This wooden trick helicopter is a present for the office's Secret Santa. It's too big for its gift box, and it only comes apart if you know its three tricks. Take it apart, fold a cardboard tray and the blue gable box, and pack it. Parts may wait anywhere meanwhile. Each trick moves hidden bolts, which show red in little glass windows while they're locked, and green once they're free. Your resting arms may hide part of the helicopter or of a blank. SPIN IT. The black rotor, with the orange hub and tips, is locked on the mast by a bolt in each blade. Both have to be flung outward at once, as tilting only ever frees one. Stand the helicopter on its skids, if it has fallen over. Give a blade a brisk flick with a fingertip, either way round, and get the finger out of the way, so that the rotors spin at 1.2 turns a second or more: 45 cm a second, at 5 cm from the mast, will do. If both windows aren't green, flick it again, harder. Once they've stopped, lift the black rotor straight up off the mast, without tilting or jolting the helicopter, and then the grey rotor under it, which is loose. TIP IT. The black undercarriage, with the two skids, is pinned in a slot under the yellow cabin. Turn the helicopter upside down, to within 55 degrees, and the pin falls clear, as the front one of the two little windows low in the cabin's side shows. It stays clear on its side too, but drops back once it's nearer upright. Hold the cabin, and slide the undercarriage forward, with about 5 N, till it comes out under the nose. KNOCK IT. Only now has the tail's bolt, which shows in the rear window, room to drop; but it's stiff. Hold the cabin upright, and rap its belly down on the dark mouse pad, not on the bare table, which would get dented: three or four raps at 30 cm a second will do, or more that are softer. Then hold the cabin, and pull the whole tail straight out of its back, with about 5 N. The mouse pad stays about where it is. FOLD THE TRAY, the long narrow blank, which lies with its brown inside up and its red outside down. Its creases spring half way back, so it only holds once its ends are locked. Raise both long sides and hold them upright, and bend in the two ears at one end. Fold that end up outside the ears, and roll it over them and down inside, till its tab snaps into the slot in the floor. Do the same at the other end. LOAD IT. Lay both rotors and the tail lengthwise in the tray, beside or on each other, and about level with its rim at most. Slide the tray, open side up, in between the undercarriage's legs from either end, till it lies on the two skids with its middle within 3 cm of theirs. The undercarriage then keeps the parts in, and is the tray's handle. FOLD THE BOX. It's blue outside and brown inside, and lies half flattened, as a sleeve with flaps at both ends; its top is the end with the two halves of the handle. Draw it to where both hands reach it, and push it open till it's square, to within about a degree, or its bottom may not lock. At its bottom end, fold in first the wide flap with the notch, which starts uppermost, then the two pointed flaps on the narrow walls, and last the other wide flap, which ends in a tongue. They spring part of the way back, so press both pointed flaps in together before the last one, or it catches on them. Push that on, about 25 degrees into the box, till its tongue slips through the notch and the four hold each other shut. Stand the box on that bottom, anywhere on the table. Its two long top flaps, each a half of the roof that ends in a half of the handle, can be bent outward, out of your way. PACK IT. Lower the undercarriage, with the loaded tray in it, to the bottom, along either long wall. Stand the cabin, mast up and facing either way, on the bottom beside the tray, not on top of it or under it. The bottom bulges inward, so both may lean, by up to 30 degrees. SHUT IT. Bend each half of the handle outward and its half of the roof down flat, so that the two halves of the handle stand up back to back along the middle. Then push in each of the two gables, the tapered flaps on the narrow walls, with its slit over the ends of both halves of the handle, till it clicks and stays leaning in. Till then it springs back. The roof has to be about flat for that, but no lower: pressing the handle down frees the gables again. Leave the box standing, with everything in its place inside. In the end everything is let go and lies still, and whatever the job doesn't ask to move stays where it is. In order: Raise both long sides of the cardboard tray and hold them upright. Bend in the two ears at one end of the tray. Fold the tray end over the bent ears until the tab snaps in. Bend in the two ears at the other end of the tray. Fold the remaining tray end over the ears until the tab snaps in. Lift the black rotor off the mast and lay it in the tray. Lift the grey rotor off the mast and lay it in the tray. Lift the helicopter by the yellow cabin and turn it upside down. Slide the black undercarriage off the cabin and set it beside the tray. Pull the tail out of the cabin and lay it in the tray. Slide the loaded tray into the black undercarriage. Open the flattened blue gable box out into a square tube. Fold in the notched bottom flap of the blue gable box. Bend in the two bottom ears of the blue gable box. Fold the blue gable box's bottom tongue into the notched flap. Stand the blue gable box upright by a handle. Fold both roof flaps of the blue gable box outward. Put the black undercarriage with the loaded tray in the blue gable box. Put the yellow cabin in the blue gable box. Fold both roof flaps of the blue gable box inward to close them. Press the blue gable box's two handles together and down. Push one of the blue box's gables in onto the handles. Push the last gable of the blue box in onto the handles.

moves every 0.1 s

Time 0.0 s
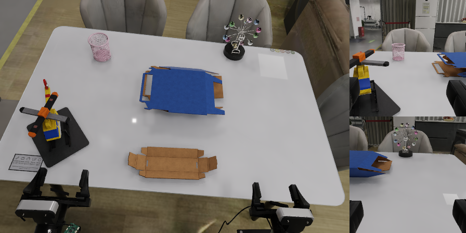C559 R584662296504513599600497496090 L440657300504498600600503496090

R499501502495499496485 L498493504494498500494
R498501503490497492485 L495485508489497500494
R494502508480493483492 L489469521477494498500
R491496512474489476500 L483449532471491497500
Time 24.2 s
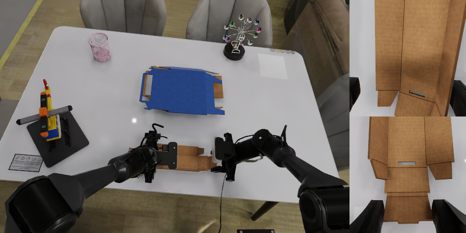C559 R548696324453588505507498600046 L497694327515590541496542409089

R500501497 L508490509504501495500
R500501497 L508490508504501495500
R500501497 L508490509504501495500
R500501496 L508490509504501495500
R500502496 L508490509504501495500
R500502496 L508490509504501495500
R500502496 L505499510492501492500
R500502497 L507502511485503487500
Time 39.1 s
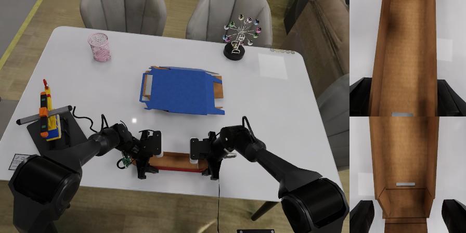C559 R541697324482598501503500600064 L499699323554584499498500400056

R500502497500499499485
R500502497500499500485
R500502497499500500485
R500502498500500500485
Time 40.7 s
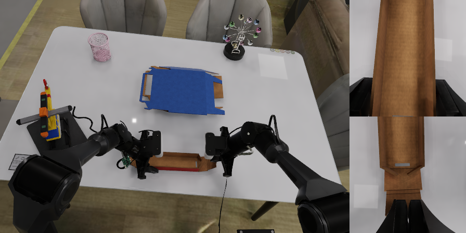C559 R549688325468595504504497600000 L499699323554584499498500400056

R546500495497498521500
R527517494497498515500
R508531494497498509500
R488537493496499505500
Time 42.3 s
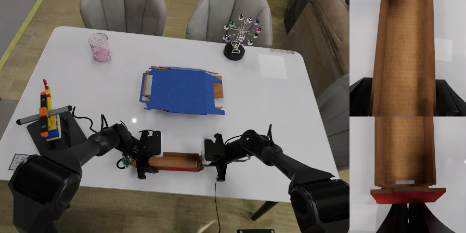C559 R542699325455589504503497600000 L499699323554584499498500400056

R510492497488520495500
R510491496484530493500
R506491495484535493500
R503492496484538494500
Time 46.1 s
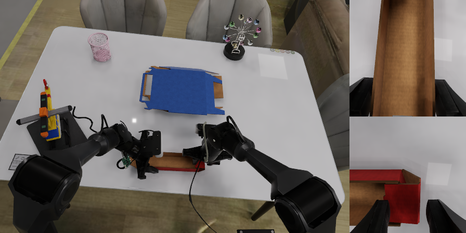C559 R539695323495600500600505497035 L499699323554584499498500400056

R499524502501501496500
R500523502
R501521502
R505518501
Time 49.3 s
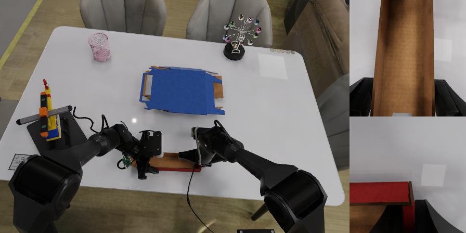C559 R538702323500600501600500496009 L499699323555584499497500400056

R497498500500499499495
R497498500500499499495
R497498500499499500495
R497498500499499500505
R497498500
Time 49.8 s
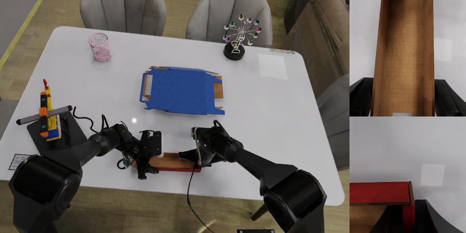C559 R538702323501600501600499497009 L499699323555584499497500400056

R497498500
R497498500
R497499500
R497499500
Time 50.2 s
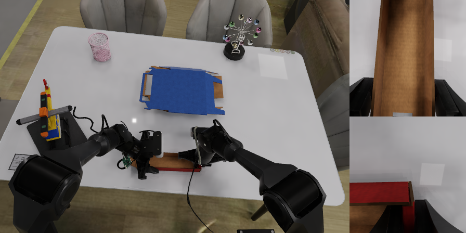C559 R538702323501600500600499497009 L499699323555584499497500400056

R497499500
R498499500
R498499500
R498499500
R498499500
R498499500
R498499500
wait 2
L500500500500500500519
L501500500500500500519
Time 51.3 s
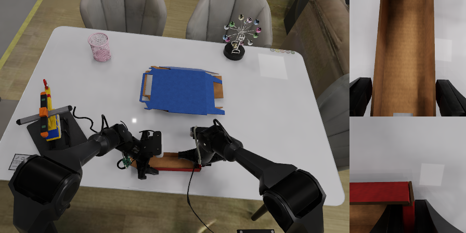C559 R538702324501600500600499498009 L499699323555584499497500400064

L500500500500500500510
hold
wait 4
L485494501500499515500
L470489502500499530500
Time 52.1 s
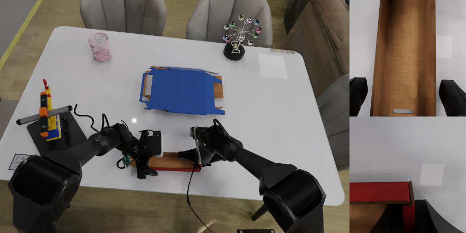C559 R538702324501600500600499498009 L498699323552585499498500400074

L463490503500498534500
L463494501500498531500
L476499501500498519500
L488499502501499510500
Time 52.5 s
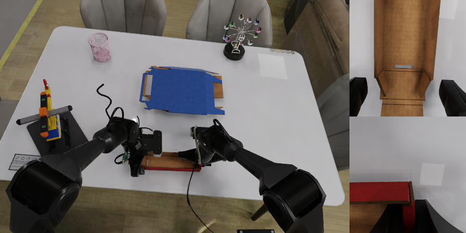C559 R538702324501600500600499497009 L487696323520598498498498400074

L497498503502500503500
L501499504
L501499504
L501499504
L501499504
L501499504
L501499504
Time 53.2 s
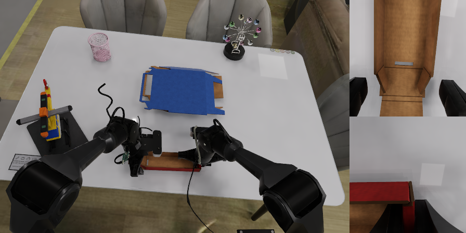C559 R538702324501600500600499497009 L486696323519598498499498400074

L501499504
L501499503
L501499502
hold
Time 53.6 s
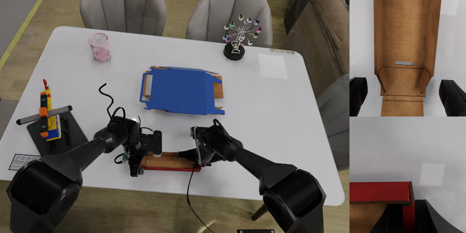C559 R538702324501600500600499497009 L486696323518598498498499400074

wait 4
L501500501501499500492
L501501501501500500492
L500502500500500500485
L499503499500500500485
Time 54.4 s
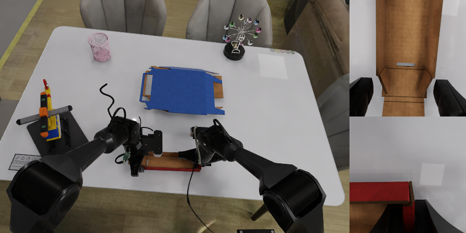C559 R538702324501600500600499497009 L487696324518598499498500400062

L499503499500500500485
L499503499500500500485
L499503499499500500485
L500502499499500500485
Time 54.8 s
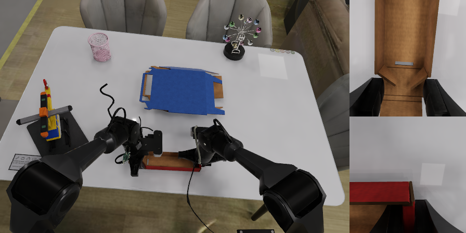C559 R538702324501600500600499497009 L487696324518598499498500400037

L500502499500500500485
L500502499500500500485
L506502499499500500485
L512502499499500500486
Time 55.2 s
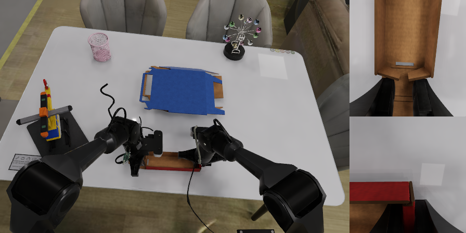C559 R538702324501600500600499497009 L487696324518598499498500400017

L511502499499500500489
L507503498499500500492
L498488497499500496494
L491473497499500492500
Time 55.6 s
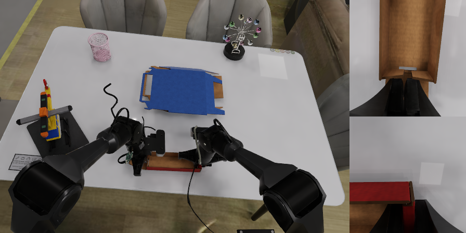C559 R538702323502600499600498497009 L489694324519598501498501400000

L474470497499501485500
L459475496498501479500
L451491494498502479500
L451502493498502479500
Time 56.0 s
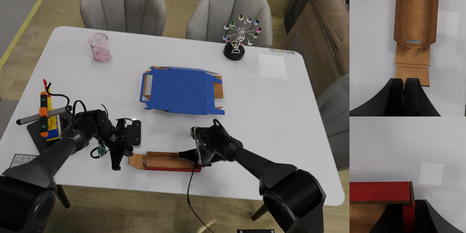C559 R538702323501600499600499497009 L474686326538593502499503400000

L470520493498502485500
L490533493497502491500
L510537494497501495500
L520537495496499496500
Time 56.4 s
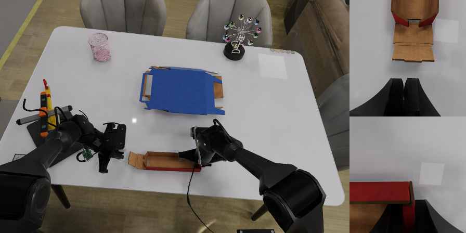C559 R538702323501600499600499497009 L469694326545589503497504400000

L524528495496499496500
L526520494496499496500
L531513493495500497500
L536508492495500497500
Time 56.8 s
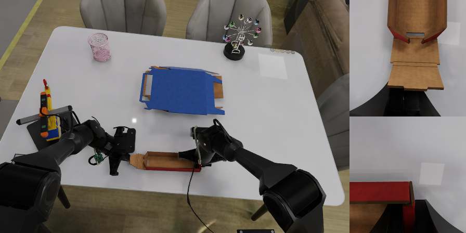C559 R538702323501600499600499497009 L477699326545589503497505400000

L533503492495499497500
L528498495495498497500
L522496496496498497500
L520496496496498498500
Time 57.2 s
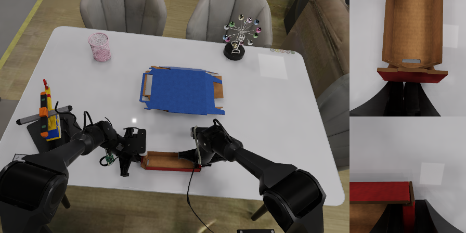C559 R538702323501600499600499497009 L484698325546589502497504400000

L514499495496499498500
L509500495496500498500
L496499495492490502500
L487496495487480506500
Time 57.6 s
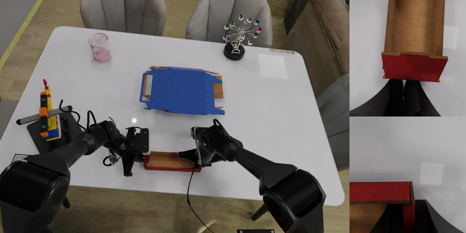C559 R538702323501600499600499497009 L486698325544590502503501400000

L487494495483470507500
L491493494483465506500
L495494494484462506500
L497494494484461506500
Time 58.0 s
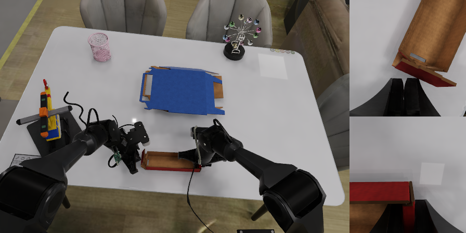C559 R538702323501600499600499497009 L482695325535594504541489409000

L497494495484461506500
L497494496485461506500
L496494497485461506500
L495494497486461507500
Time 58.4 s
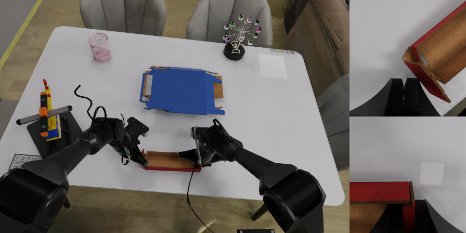C559 R538702323501600499600499497009 L482693325526597503576482438000

L500495497487460508500
L504496496489459509500
L507497497490458509500
L508499497491458510500
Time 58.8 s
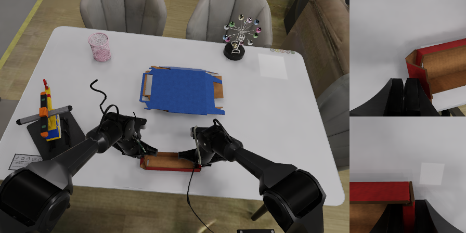C559 R538702323501600500600499497009 L484689325516599503597485479000

L506502497493472507500
L504504497495485505500
L500506497496496503500
L498506497497499503500
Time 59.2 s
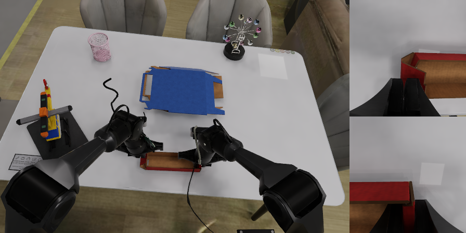C559 R538702323501600500600499497009 L487689325512599503599488498000

L497506497498500502500
L497506497498501502500
L497506497498501502500
L497506497497501502500
L497506497498501502500
L497506497498501502500
L497506497498501502500
L497506497498501502500
L497506497497501502500
L497506497497501502500
L497506497498501502500
L497506497498501502500
L497506497498501502500
L497506497498501502500
L497506497498501502500
L497506497497501502500
L497506497497501502500
L497506497498501502500
L497506497498501502500
L497506497498501502500
L497506497498501502500
L497506497498501502500
L497506497498501502500
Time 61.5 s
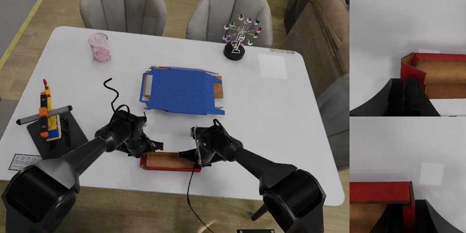C559 R538702323501600500600499497009 L487689325512599503599489499000

L497506496497501503536
L497506496497501503536
L497506497498501503525
L497505498498500503506
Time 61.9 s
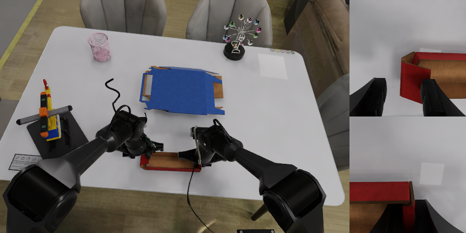C559 R538702323501600500600499497009 L487689325511599502599489498034

L503506499499500503500
L509508499
L512515499498500503500
L511521499498500504500
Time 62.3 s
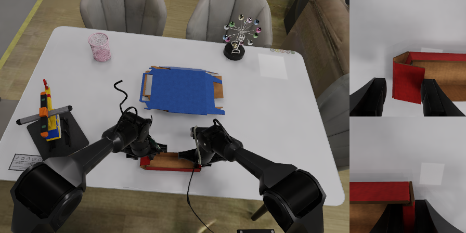C559 R538702323501600500600499497009 L490692324508600501600492499035

L506522500499500504500
L502521501500500504500
L500519502500500504500
L499523502500500505500
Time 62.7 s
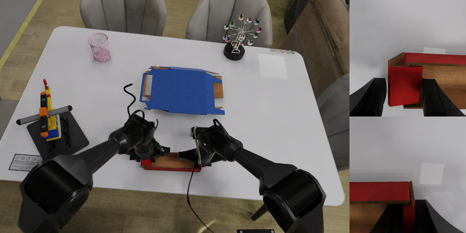C559 R538702323501600500600499497009 L492695324506600501600494499035

L499522501499500504500
L496518501499500503500
L493512500499500503500
L493508500499500503500
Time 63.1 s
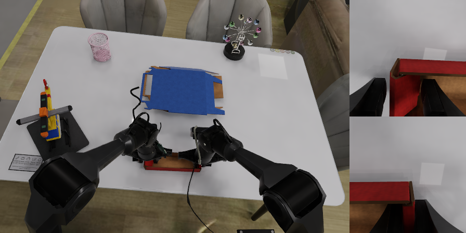C559 R538702323501600500600499497009 L493699324505600501600495499035

L493507499
L493506499
L493506499
L493506499
L493506499
L493506499
L493505499
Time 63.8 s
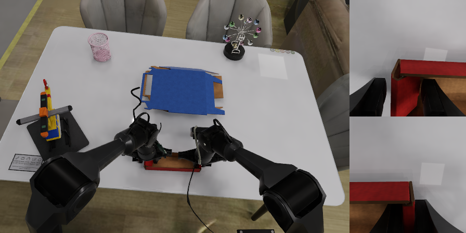C559 R538702323501600500600499497009 L493699324505600501600495499035

L494505499
L495503499
L496503499
L496502498
L496502498
L496502498
L496502499
L496502499
L497501499
L498501499
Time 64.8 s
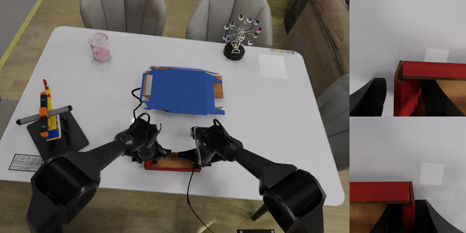C559 R538702323501600500600499497009 L492700324504600501600496498035

L498501499
L498501499
L498501499
L498501499
L499501499500500501495
L500501499500500501495
L500501499500500502490
L500501500499500502490
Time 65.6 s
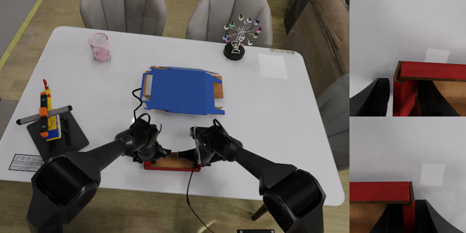C559 R537702324501600500600499497009 L492700324503600501600497499025

L501501500499500502490
L501500500500500502490
L502498500500501502490
L503498500500501502492
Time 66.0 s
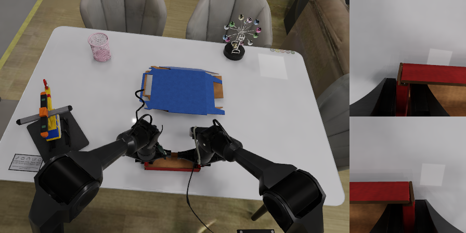C559 R537702324501600500600499498009 L491701324500600501600500499011

L504497500500501501493
L504497500500500501495
L505497500500500500495
L505497500500500499495
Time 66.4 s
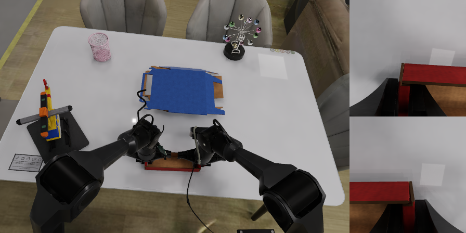C559 R537702324501600500600499498009 L491701324499600501600501498008

L505497500500500499495
L505497500500500499505
L505497500
L505497500
L505497500
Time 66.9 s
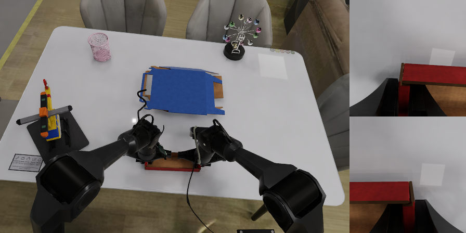C559 R537702323501600500600499497009 L491701324499600501600501498009

L504497500
L503497500
L503498500
L503498500
L502498500
L502499500
L502499500
L502499500
L502499500
L502499500
L502499500
L502499501
L502499500
L502499500
L502499500
L502499500
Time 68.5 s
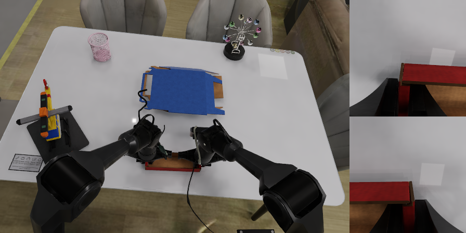C559 R538702323501600500600499498009 L492701324499600501600501498009

R500501500500501500540 L502499500500500500540
R500501500500501500540 L502499500500500500540
R500500500500500500540 L500499501500500500529
R500500499500500499534 L497500501500499500510
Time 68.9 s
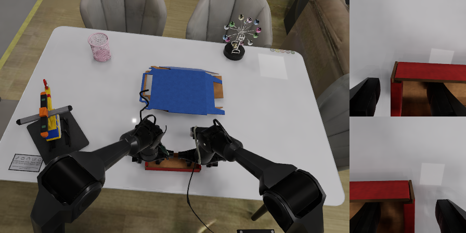C559 R538702323501600500600499497060 L493701324499600501600501498048

R500501499500500499521 L496501501
R500500500500500500507 L496501501
L496501500
L496501500
L496501500
L496501500
L496501500
L496501500
L496501500
R500485500 L496486500
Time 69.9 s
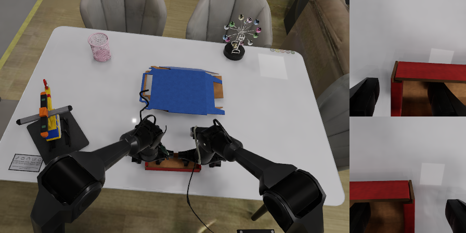C559 R538702323501600500600499497074 L493701324499600501600501498049

R501470499 L497472499
R506457498 L494458499502501499500
R512451496502500501500 L490452498504501498500
R528448493505499502500 L475449499511501495500
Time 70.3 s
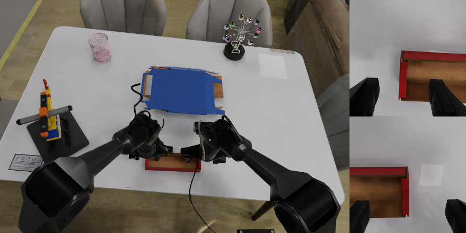C559 R538691323501600501600499498074 L492691324501600503600499499049

R542447493507499504500 L461447501517500492500
R557449495516499506500 L449452515517498493500
R565453497522499507500 L445457531515495496500
R568458494529499505500 L440462540514494499500
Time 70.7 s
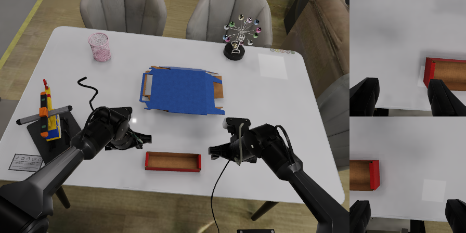C559 R555673320495598517600505499074 L477674327508598519600491502049

R566460494534500503500 L437462540513493500500
R557468492533500499500 L432463535513493502500
R549473492530501496500 L429463532513493503500
R534482497523501495500 L426467525513493505500
